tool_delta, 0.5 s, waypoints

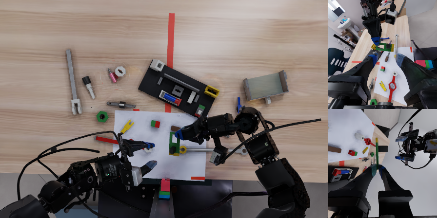R 40 1037 2, -87 45 -18, -38 -87 -32, 3. L -27 1014 -50, 89 37 27, 11 39 -91, 45. Camera 1209, 0 100 7, 100 0 0

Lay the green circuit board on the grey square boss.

R498506507506512492497 L500500500500500500501
